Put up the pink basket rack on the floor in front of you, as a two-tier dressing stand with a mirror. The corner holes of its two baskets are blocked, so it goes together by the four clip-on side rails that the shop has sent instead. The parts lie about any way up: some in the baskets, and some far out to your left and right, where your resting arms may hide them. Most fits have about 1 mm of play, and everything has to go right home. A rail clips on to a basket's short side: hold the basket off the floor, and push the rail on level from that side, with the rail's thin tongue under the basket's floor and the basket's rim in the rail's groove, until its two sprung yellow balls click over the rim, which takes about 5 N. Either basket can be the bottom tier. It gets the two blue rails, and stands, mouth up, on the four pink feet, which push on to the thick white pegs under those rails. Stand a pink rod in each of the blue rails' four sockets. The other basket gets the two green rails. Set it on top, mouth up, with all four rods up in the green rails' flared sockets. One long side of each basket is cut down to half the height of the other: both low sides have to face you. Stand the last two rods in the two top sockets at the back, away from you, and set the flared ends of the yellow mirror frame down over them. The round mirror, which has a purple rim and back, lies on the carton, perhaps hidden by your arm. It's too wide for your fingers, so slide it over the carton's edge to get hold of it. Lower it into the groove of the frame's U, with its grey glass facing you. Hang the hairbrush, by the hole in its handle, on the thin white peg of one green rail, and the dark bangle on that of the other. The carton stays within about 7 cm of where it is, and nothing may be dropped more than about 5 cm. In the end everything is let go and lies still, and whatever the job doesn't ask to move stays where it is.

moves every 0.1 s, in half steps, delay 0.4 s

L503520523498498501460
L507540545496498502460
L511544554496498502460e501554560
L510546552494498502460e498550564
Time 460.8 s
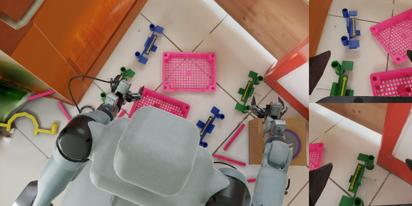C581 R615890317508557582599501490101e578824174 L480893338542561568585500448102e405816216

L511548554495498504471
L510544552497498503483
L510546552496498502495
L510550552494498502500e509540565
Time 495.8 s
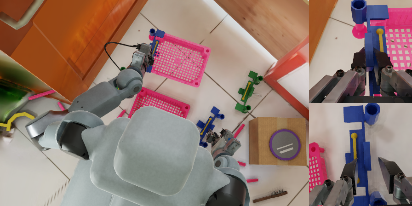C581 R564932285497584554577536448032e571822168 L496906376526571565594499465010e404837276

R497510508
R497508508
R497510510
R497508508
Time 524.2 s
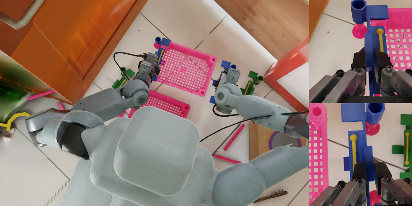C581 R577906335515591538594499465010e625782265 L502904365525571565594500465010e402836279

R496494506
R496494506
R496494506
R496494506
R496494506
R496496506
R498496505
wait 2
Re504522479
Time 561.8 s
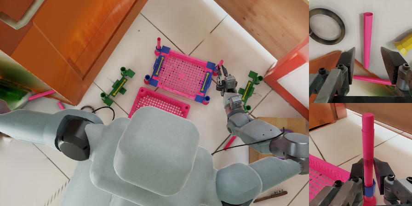C581 R574916357483533593598501517015e617812252 L406932297479594529418499443037e369788287

R503506497
R503506497
R503506497
R503506497
R503506497
R503506497
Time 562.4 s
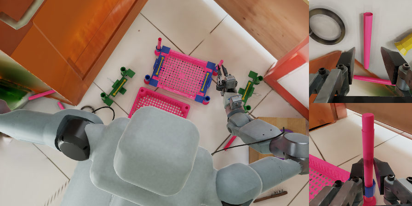C581 R574916357483533593598501518015e617812252 L406932297479594529418499443037e369788287

R501504497
R500500500
R500500500500500500514
R499502498500500500514e500508483
R499500498500500500512e500508483
R497492503
R494490507
R493490505
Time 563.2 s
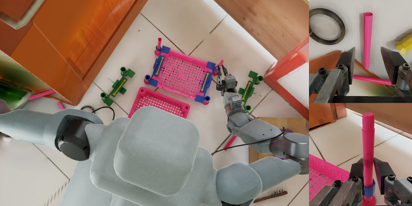C581 R575917356484535592598500517024e617812252 L406932297479594529418499443037e369788287

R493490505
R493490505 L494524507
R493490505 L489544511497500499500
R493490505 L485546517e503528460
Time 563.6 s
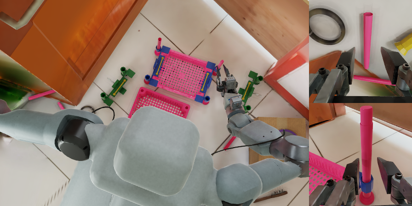C581 R575918356484535592599500517028e617813250 L406932297479594529418499443037e369789286

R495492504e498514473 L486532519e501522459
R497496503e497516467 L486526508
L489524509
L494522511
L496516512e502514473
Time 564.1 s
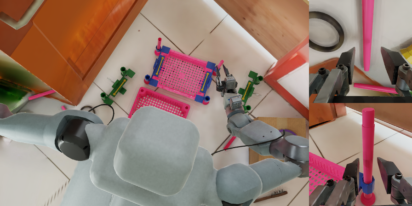C581 R574916356483534592598500518028e617813249 L405940299480594527418499443037e369793282

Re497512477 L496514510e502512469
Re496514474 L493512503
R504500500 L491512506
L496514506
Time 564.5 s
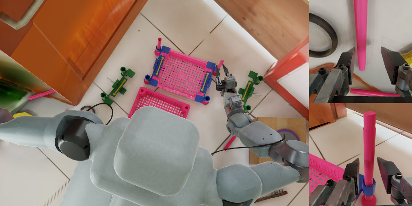C581 R574916356483534593598501517028e616815245 L404944300480594527417499444037e370796278

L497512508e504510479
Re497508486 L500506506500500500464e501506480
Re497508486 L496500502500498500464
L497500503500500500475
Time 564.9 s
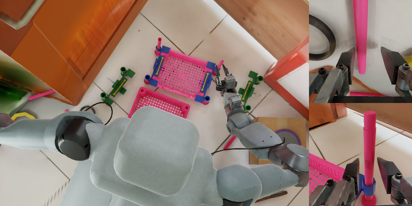C581 R574916356483534593598500517028e616817242 L403947301480594527418499443037e370798274

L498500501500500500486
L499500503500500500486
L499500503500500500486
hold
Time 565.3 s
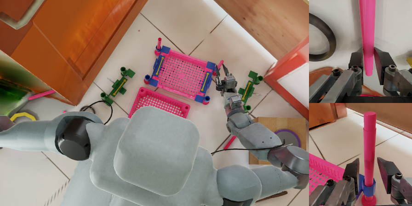C581 R574916357483534593598500517028e616817241 L403948301480594527418499443016e371799272

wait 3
R505490470
R511478442
R512480424498494494500
R503484423496488491500e528466441 Le501502480
R501496439494482481510e522470454 L498466490e488472486
R501506454492476475510 L494430474
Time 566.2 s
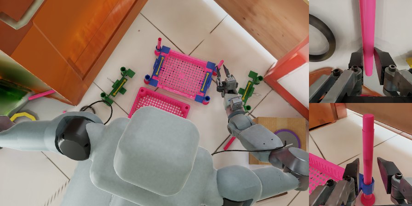C581 R577914351484534593599500517028e618815237 L403948301480594526418499443016e371798272

R501506465494474474507 L509406468500494496490
R506506463494474474500 L525396471499490492490
R504510462491474473500 L540390471497488488490e481408534
R502508462493474473500 L546388475499486487490e489406543
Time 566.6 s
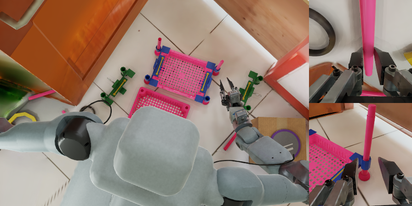C581 R577914338477541588594488531036e623808229 L401941300479594527418498443015e369792272

R501506465494474474500 L556390473498480484490
R503510460491474473500 L565392474496478480490
R505510455491468467500 L588416477498466473490e490446416
R503510449491464463500 L605442481498458468490e492484363
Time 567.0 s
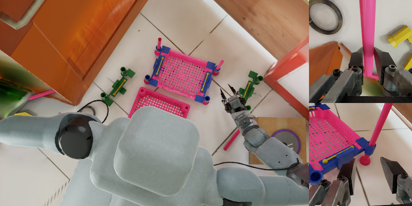C581 R579916330469550581582471549037e627801227 L405920295482595525424503435015e365775277

R505510448492464464500 L614468510499456466490
R502510452491466467500 L618486541499458466490
R503510455492470469500 L611494565500464468490e517586415
R499506461492472471500 L604496574501470470490e526602420
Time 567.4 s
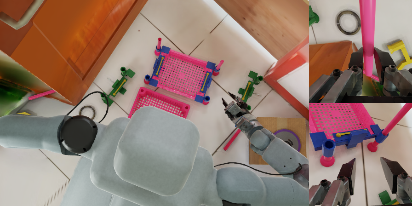C581 R581919320466564569560458568037e629795225 L421904290494598520443513419015e364766271

R499508461493472473500 L599498583501470471490
R499506461493472473500 L595498585499470472490
R502510458491472471500 L596498582501468470490e550616463
R500510457491470471500 L598500581501468470490e565620452
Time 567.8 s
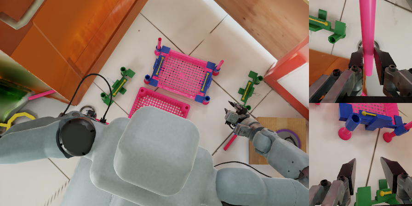C581 R583922310469576557531452582037e631789224 L443902300511598518471521407015e367778253

R501510454492468469500 L601500573498466464490
R502510447490466465500 L600498576499464461490
R499512444489464463500 L595502576499462460490
R497512445489462463500 L594502578500462457490e606596459
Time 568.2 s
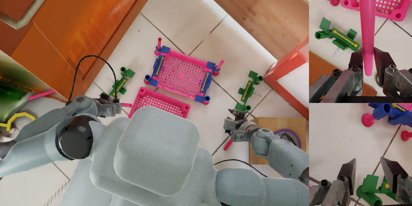C581 R584924301475586546502453588037e632786225 L463902316527594522497523403015e376800245

R496514443489460461500 L586504584500460457490e616590461
R499514440488460460500 L580504591499458455490
R498516436488458460500e492524533 L572506598498458453490
R499516434487456458500e487534538 L564510599498460451490
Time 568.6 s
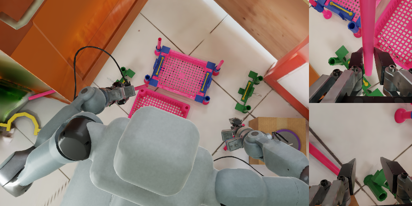C581 R586927290491593534467465587037e632785228 L483901332547583531529519406015e394820237

R496514443489468468500 L533510560499476472490e536528520
R490512459492478480500 L506510519500492494490e481502523
R497508476495486487500 L498504496
R496506480495490493500e495516487 L504502494
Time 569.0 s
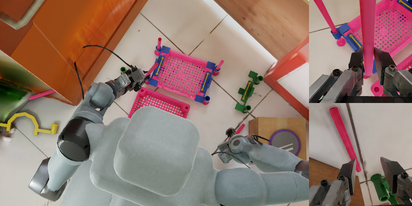C581 R589930279513595527433488574037e631789235 L499901351562564546559502419015e412833233

R500502489498494496500e499510477 L502502495
R500502494 L503502497e486496508
Le486496508
L500502496
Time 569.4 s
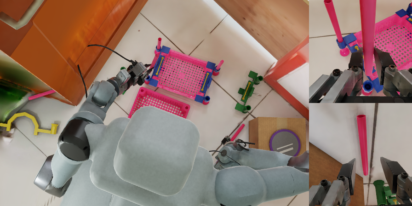C581 R588931273520595525424499565037e629793239 L499902354562562549562500421015e414836236

L502500495
L500500496
hold
hold
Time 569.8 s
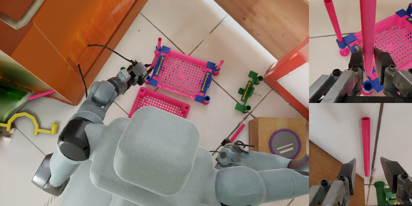C581 R588931272521595525424500565037e629794237 L499902354562562549562500421015e413835237

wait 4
L497512493503500501490
L493522488507502501490
L495526489
L501520497e482496514
L503514503e480498521
L503514503
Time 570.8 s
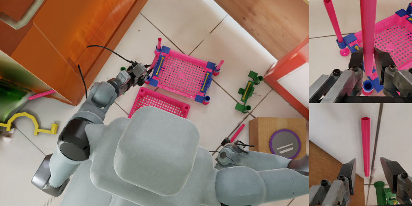C581 R588931273521595525424499565037e629794237 L499903353562561550561503421015e412835236

L504514500
L503510503
L505508507e493502514
L507508506e490502517
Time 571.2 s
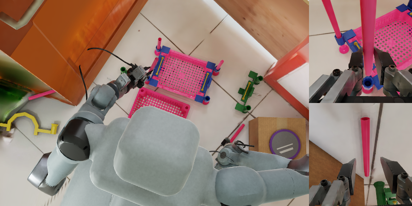C581 R588931273521595525424499565037e629794237 L499907352562561550561503421015e410834238

L504510505501500497490
L503510501
L492510497507500491490
L490504491515500483490
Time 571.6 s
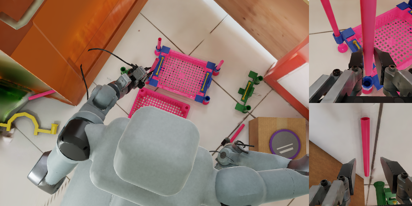C581 R588931273521595525424499565037e629794237 L499909353562561550561503421015e409834239

L475516482514498481490
L475518480513498479490e488488492
L476520484514498481490e488494503
L479522485512500487490
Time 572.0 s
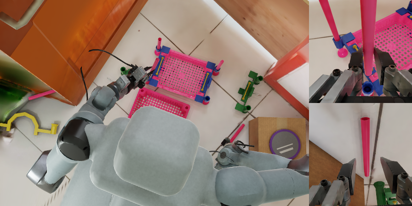C581 R588931273521595525424499565037e629794237 L499909352567550554561503421015e408834239

L488520486505500491490
L493518494502500495490
L499514498503500497490
L500510500
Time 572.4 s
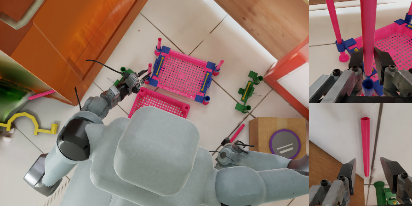C581 R588931273521595525424499565037e629794237 L495910349572536559562503422015e407832237

L499510498
L500510500e493502514
L499512498e493502514
L500506500
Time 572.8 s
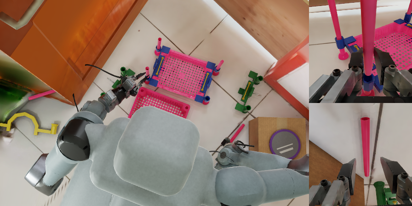C581 R588931273521595525424499565037e629794237 L494913348573534559562503422015e407833238

hold
hold
hold
hold
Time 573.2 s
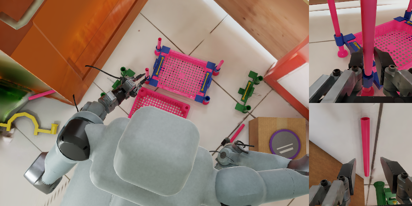C581 R588931273521595525424499565037e629794237 L494915348573534559562503422015e407833239

hold
hold
hold
hold
L498500501
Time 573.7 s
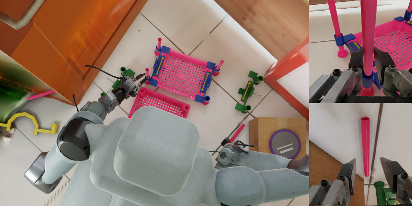C581 R588931273521595525424499565037e629794237 L494915348573534559562503422015e407833240

L498504501
L498506501
L500508500
L502510499
L501514497
L499518498
L501518497
L501518497
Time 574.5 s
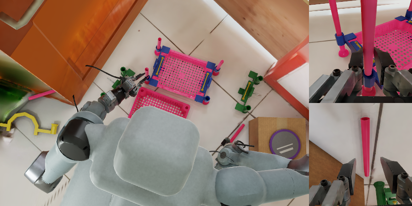C581 R588931273521595525424499565037e629794237 L494916349573533560562503422015e407834240

L501516497e497504514
L501516497e497504514
L501512497
L501510497
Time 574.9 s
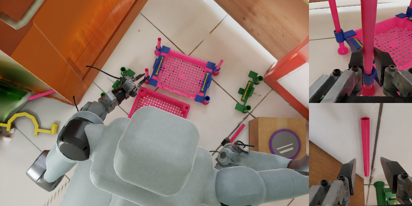C581 R588931273521595525424499565037e629794237 L493919349573534560562503422015e408835242

L501512497
L501514497
L502514499
L502508499
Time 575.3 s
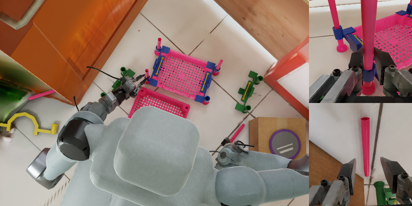C581 R588931273521595525424499565037e629794237 L494921348573534559562503422015e408836243

L501504497
L500504496
L500504496
L500504496
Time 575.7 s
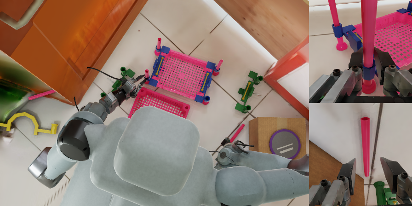C581 R588931273521595525424499565037e629794237 L494923349573533560562503422015e409836244

L501504497
L499502498
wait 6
L499502498500500500514
L499502498500500500514
L499502498500500500512
L501496502
L502496504
L502496504
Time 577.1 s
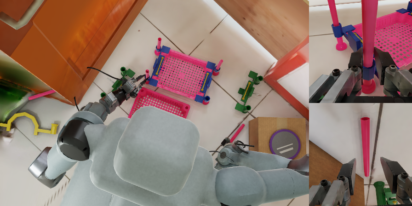C581 R588931273521595525424499565037e629794237 L493924348573534559562503422026e409836244

L501496502
R505524507 L501496502
R509542511498500501500 L502496504
R515546511 L502496504
R514532507e493522488 L502496504
R510526504e492522481 L501496502
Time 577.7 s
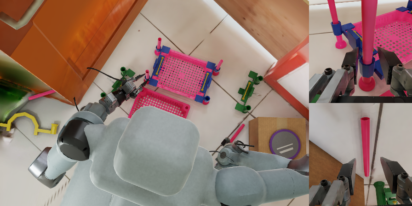C581 R588933273520595525424499565037e629795237 L493924348573534559562503422028e409836244

R510524503 L501496502
R509520505 L501496502
R504516505 L501498502
R503516501
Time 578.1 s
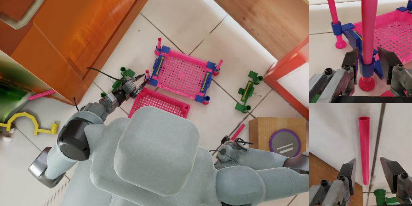C581 R589940275520595524424499565037e627799238 L493924348573534559562503422028e409836244

R503514501e496514484
R504514500e494514481
R506514500
R507510501
